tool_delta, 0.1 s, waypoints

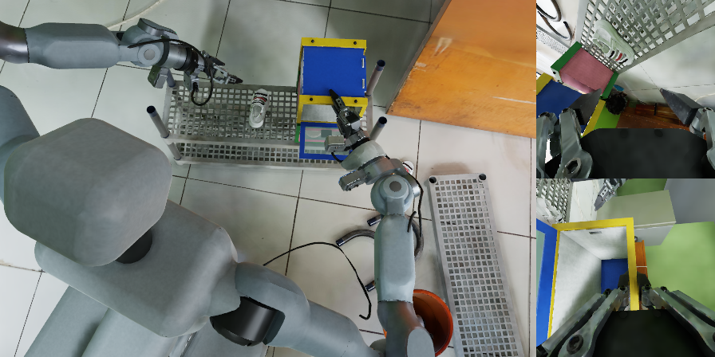R 159 1009 528, -43 1 90, 0 -100 2, 10. L -101 1134 661, 67 72 17, -56 35 75, 97. Camera 1521, 0 96 29, 100 0 0

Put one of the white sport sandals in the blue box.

R501501499501501501490 L495507497503499501502
